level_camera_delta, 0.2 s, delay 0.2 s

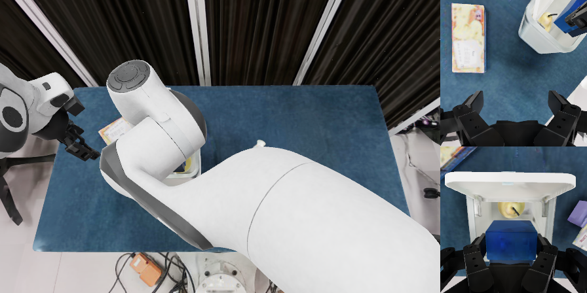R -136 650 244, 2 100 -1, 100 -2 3, 62. L -336 593 247, 18 98 1, 65 -11 -75, 85. Camera 864, 0 93 37, 100 0 0

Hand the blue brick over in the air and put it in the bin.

R500553499501500501460 L500500500500500500501
